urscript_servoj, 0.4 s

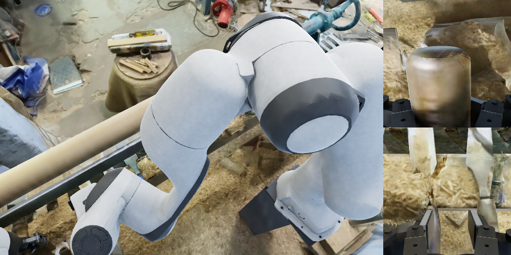R joints 39 29 29 -120 -64 140 71, 278 222 67, 42 1 -91, 1 -100 -1, 35. L joints -31 -37 72 -168 59 138 127, 277 440 94, 0 0 -100, 11 99 0, 0. Camera 30 78 865, 37 -23 -90, -54 -84 -1
servoj([0.6827, 0.5049, 0.5035, -2.0966, -1.1138, 2.4375, 1.2388]) # right
rq_move(150) # right
servoj([-0.5408, -0.6465, 1.2532, -2.9377, 1.0278, 2.4099, 2.2183]) # left
rq_move(254) # left

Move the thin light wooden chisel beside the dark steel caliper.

servoj([0.6889, 0.5819, 0.5237, -2.0005, -1.0498, 2.3999, 1.1583]) # right
rq_move(255) # left
